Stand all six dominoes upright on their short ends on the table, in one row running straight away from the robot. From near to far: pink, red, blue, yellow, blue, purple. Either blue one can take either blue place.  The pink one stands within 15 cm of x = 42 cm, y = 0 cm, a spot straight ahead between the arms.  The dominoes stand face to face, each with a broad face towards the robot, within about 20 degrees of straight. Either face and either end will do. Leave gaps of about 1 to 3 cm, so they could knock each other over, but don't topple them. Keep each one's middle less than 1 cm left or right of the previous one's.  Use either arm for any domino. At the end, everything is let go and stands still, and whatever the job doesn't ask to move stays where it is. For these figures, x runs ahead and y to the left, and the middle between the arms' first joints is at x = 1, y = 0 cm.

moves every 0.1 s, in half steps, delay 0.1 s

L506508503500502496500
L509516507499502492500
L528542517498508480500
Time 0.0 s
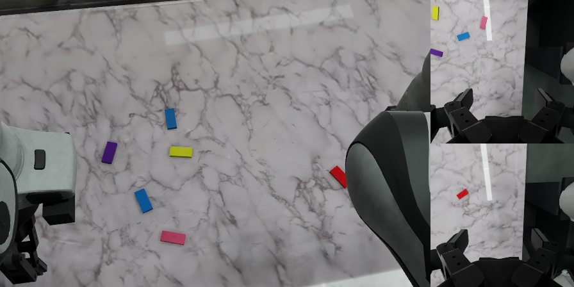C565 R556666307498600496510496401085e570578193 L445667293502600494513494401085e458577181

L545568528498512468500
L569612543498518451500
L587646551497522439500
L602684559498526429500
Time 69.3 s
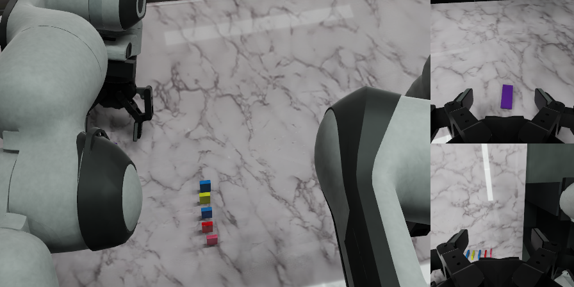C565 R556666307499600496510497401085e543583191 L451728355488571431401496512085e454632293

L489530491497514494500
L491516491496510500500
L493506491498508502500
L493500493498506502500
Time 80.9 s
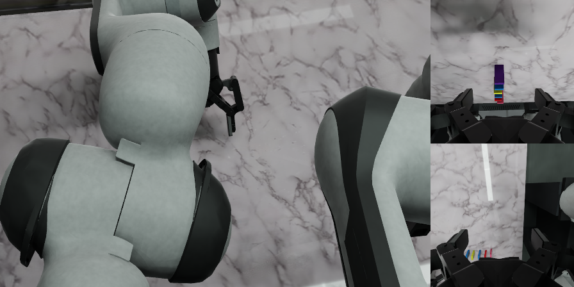C565 R556666307499600496510497401085e543583191 L496714352511572432599497513085e477624287

L488422482493502507500
L486450480493500507500
L486468480493500507500
L486476480493500507500
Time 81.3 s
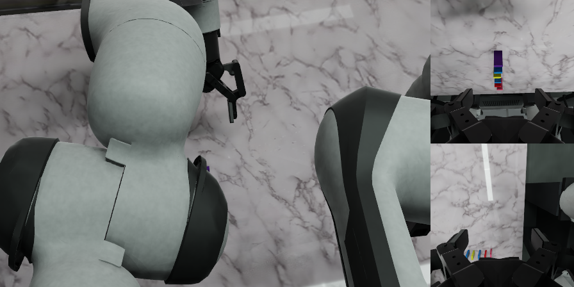C565 R556666307499600496510497401085e543583191 L496707352511573432599496512085e476621286

L486476480493500507500
L486476480493500507500
L486476480493502507500
L488478482493502505500
L491482487
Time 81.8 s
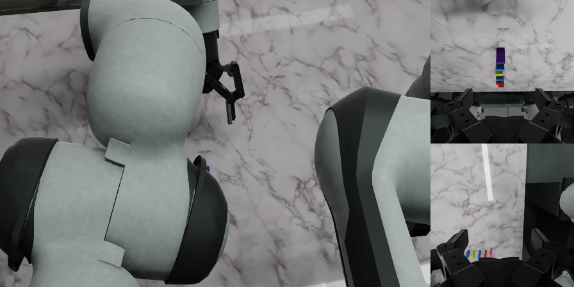C565 R556666307499600496510497401085e543583191 L495706350509571430599499512085e476620286

L497490494
L498496496
hold
L500504498
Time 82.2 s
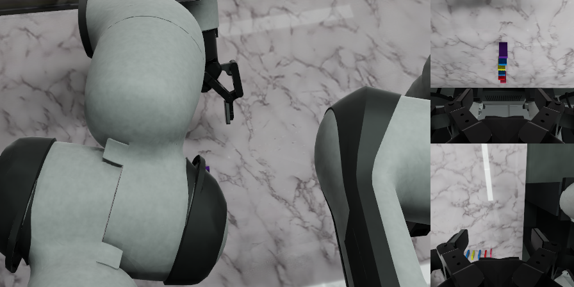C565 R556666307499600496510497401085e543583191 L494704350509571430599500512085e476619286

L500504498
hold
hold
hold
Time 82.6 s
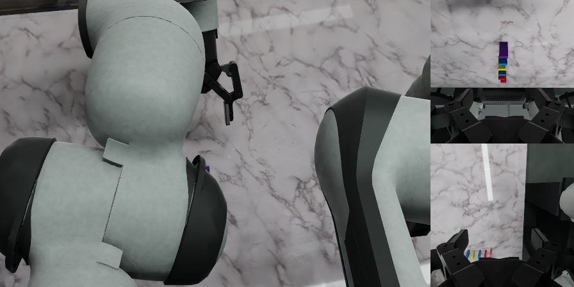C565 R556666307499600496510497401085e543583191 L494704349509570429599500512085e476619286

hold
hold
hold
hold
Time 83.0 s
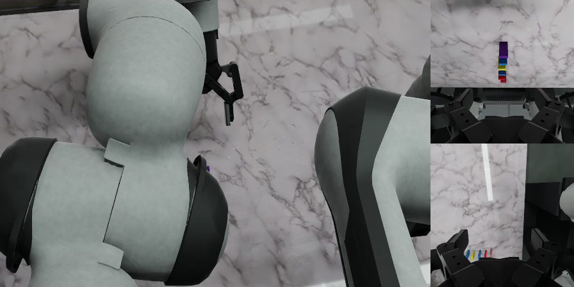C565 R556666307499600496510497401085e543583191 L494704349508570429599500512085e476619286

hold
hold
hold
hold
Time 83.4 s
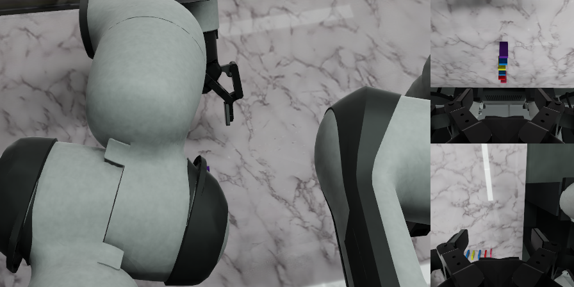C565 R556666307499600496510497401085e543583191 L494704349508570429599500512085e476619286

done
